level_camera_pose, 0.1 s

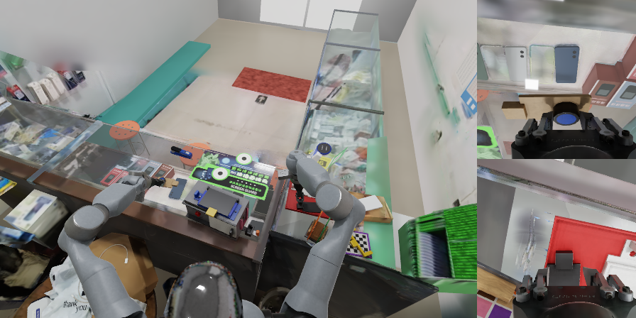R 318 1092 707, 22 98 -1, 6 0 100, 49. L -423 1136 861, 13 77 63, -98 0 20, 38. Camera 1154, 0 74 67, 100 -1 0
R579773427522598499506500600049 L394784465513577563402500520038

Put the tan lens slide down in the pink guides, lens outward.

R579773427522598499506500600050 L395781465513577563402500520012
